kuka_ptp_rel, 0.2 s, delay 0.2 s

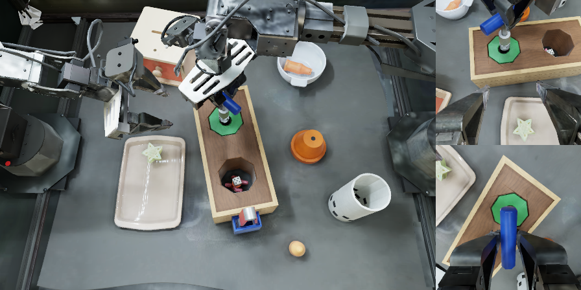R joints -7 26 -29 0 92 39, 47 13 179, 1 0 -100, 71 -70 1, 17. L joints 3 -29 49 9 20 -11, 28 125 183, 8 -75 -65, -99 -11 1, 57. Camera -249 1 696, 37 4 -93, 2 -100 -4

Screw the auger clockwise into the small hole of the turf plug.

R: PTP_REL {A1 0.02, A2 0.02, A3 0.76, A4 -0.01, A5 -0.78, A6 0.00}
R: GRIP(0.0)
L: PTP_REL {A1 -0.18, A2 -0.01, A3 0.01, A4 0.38, A5 0.03, A6 -0.46}
L: GRIP(58.0)
